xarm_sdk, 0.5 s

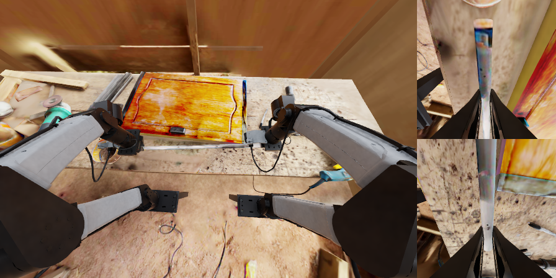R 253 -237 62, 4 -1 -100, 100 8 4, 18. L 210 311 62, 5 1 -100, 100 8 5, 17. Camera 51 -4 568, 40 2 -92, 5 -100 0
right.set_servo_cartesian([252.7, -237.0, 61.9, 177.9, 0.6, 94.4])
right.set_gripper_position(153)
left.set_servo_cartesian([210.0, 311.2, 62.3, 177.1, -0.3, 94.5])
left.set_gripper_position(150)

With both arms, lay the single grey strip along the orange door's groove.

right.set_servo_cartesian([240.0, -237.5, 85.0, 180.6, 0.6, 94.0])
right.set_gripper_position(0)
left.set_servo_cartesian([195.6, 307.5, 83.9, 180.4, 0.1, 94.4])
left.set_gripper_position(0)
